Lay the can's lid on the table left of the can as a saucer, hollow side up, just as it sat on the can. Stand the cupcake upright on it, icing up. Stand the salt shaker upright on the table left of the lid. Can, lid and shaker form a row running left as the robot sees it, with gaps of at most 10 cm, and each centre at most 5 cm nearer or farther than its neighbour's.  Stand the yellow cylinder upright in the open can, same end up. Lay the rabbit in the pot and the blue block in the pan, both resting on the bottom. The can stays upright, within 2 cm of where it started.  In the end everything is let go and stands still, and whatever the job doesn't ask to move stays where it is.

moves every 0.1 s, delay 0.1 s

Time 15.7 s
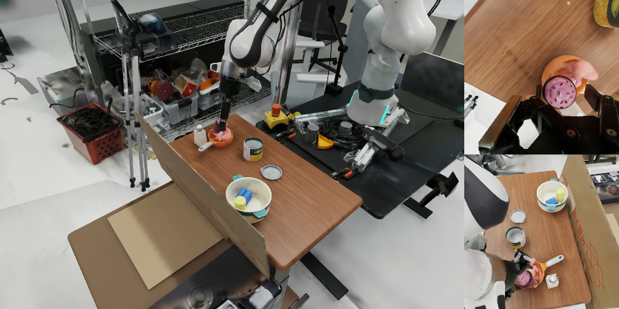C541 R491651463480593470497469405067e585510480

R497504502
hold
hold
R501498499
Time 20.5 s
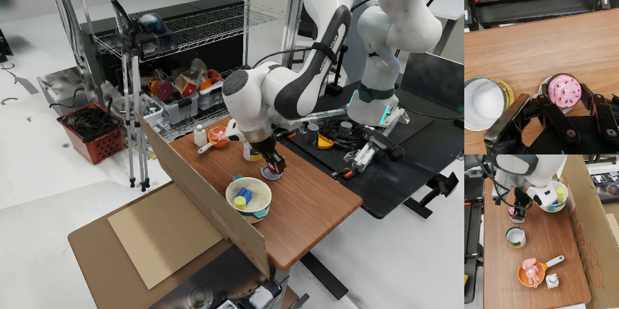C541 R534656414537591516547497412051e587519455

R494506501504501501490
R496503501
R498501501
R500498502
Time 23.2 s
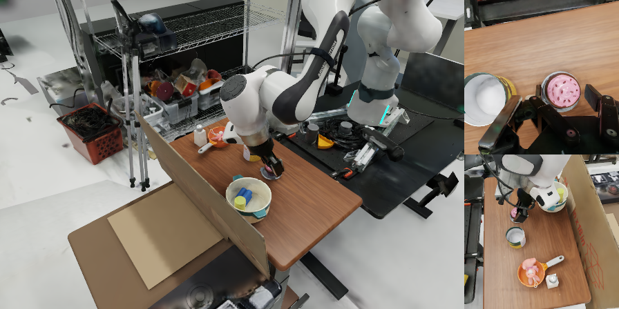C541 R533658415536591519546500411067e586521453

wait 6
R495489496
R490479495
R478464498499499502500
R467452501498498502500
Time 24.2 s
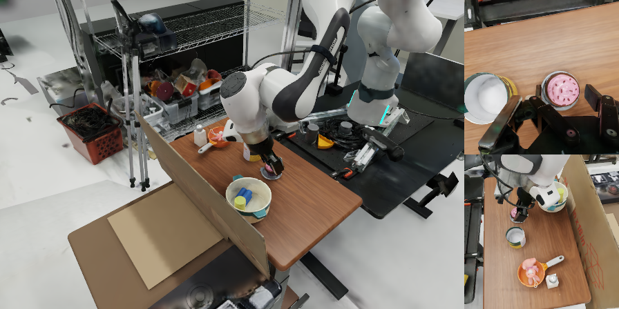C541 R532655414536592518546500411067e587520454

R452451515497495504500
R440454528496493507500
R433467542495491509500
R432479550494490510500
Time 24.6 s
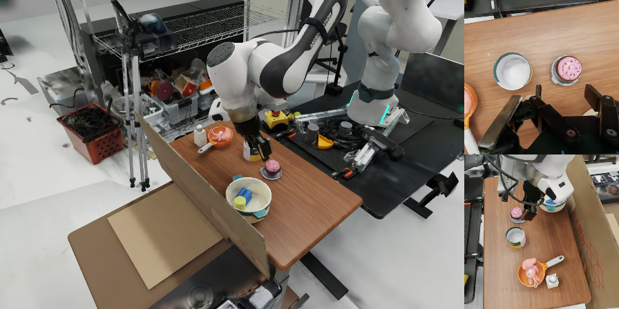C541 R519642417530594513549497413067e588516459

R431489553493489512500
R430496553493489514500
R430498552494488515500
R432498552494488515500
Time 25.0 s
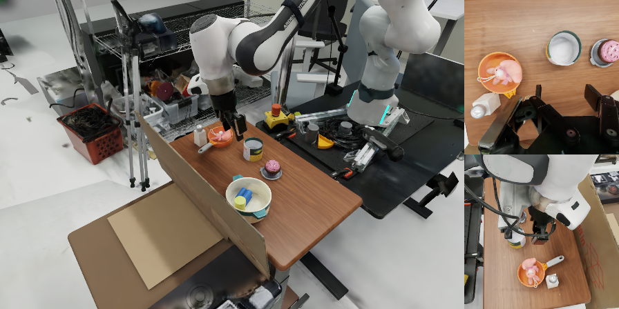C541 R499637433519598506557494418067e585514466

R436498549495489514500
R438499547496490512500
R446500538497492510500
R452501529498493508500
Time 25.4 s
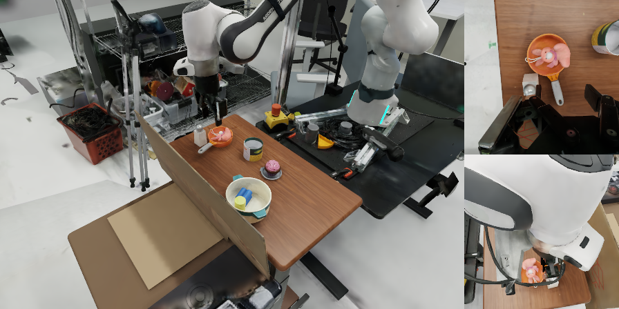C541 R482635449506600501565497424067e582514473

R465504513499495505500
R475506502500497503500
R482508495
R485508492
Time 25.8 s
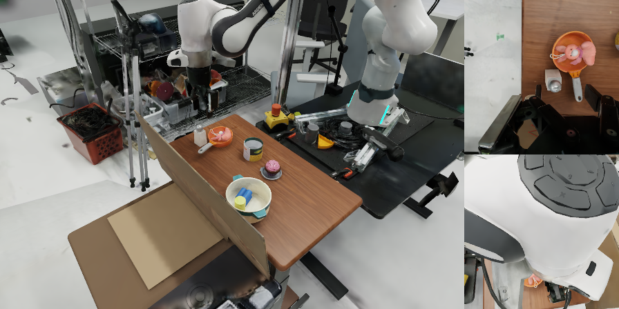C541 R475633456501600500568499427067e580515475

R487507493
R487507494
R489506495
R492505497
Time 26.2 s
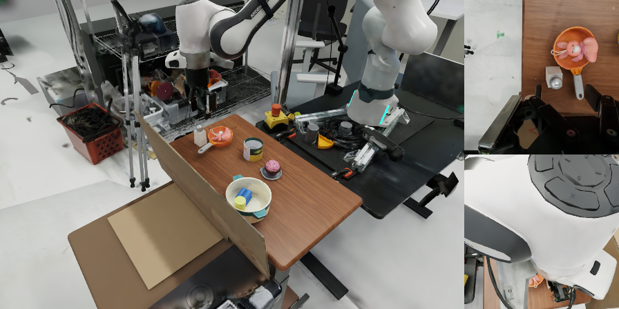C541 R473634455501600500568499427067e579517475

R495503498
hold
hold
R501498502
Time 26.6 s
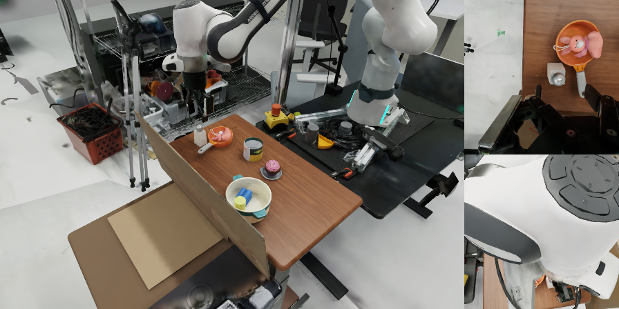C541 R471636454500600500569500427067e578518474

R502498502
R503498502
R503499501
R503499501
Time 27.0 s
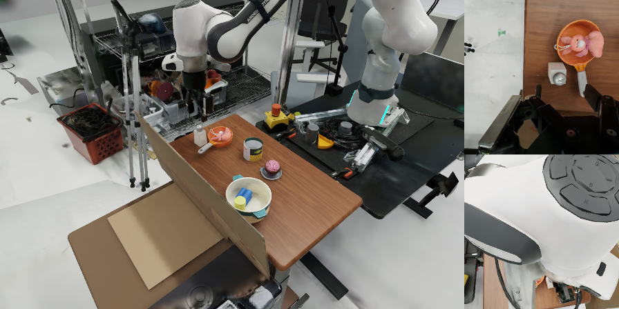C541 R471636454500600500569500427067e577519474

R503499500
R503499501
R503499501
R503513500
R502527500
R501537500
R499543499
R498540499
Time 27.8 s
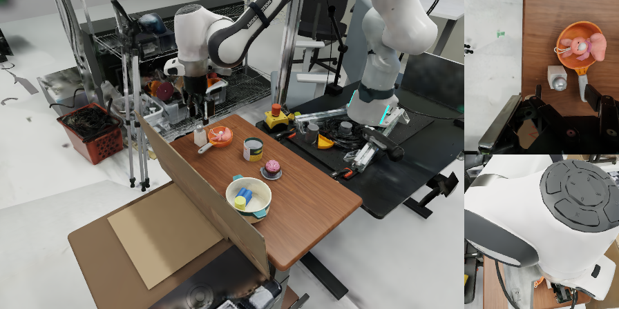C541 R472641455501600500569500427067e576520473

R497535498
R497523497
R496513496
R496506496
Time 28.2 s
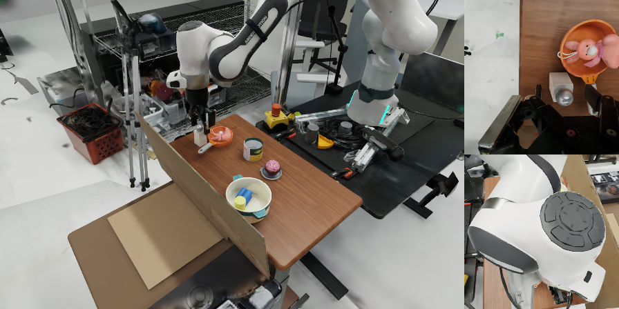C541 R472650455501600501569500427067e573524472

R496503496
R496503496
R496503496
R497503497
R497503498
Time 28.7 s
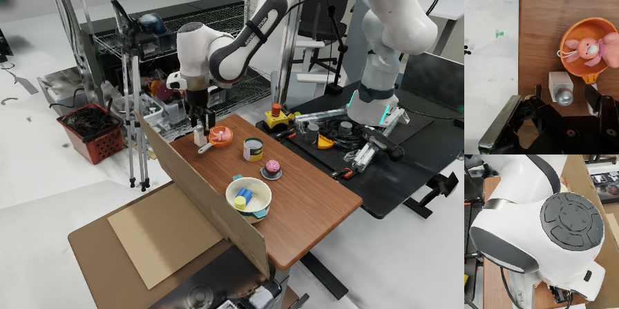C541 R472650455500600501569500427067e573524472

R497503500
R497502501
R497501501
R498500501
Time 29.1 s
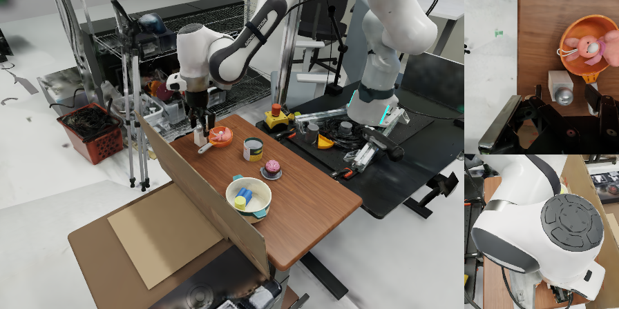C541 R472651454500600500569500427067e573524472

hold
hold
hold
R501499500500500500460
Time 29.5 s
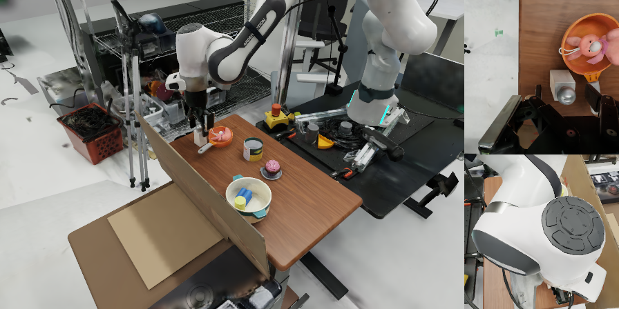C541 R471651454500600500569500427067e572525472

R501499500500500500460
R501499500500500500460
R501499500500500500460
R501499500500500500460
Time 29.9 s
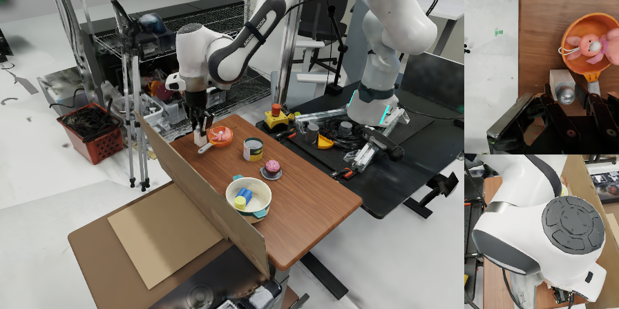C541 R471651454500600500569500427037e572525472

R501499500500500500468
R501499500500500500471
R501499500500500500471
R501489500500500500471
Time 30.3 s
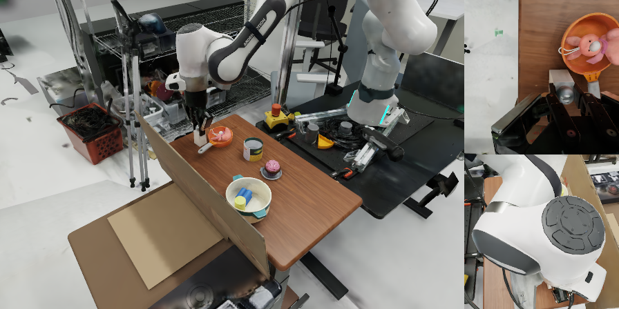C541 R471651454500600500569500427029e572524472

R501478500
R505459497
R511443495
R528434485
R543430475
